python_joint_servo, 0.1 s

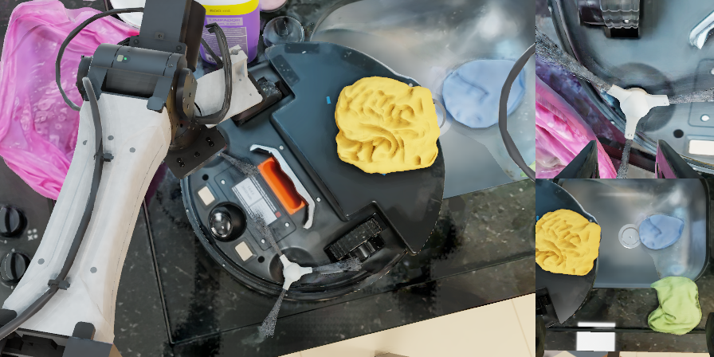R joints -12 78 97 -83 -7 -12, 279 -288 303, 45 3 -89, 3 -100 -1, 98. L joints -22 120 103 -66 1 46, 399 81 97, 11 -7 -99, -92 -38 -7, 37. Camera 163 40 790, 23 -6 -97, -23 -97 0
right.servo_j([-0.206, 1.353, 1.697, -1.454, -0.114, -0.202])
right.gripper.move(0.098)
left.servo_j([-0.391, 2.093, 1.794, -1.147, 0.024, 0.795])
left.gripper.move(0.037)

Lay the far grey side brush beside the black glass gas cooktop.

left.servo_j([-0.403, 2.148, 1.877, -1.189, 0.012, 0.913])
